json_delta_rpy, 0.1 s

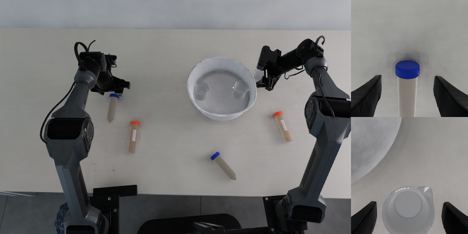R 483 -306 61, 16 40 -90, 92 -39 -1, 73. L 462 259 66, 4 -1 -100, -17 -99 0, 61. Camera 4 37 959, 35 -1 -94, -7 -100 -2

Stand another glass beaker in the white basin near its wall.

{"right": {"position": {"x": 0.0, "y": 0.4, "z": 0.3}, "grip": 0.74}, "left": {"grip": 0.61}}
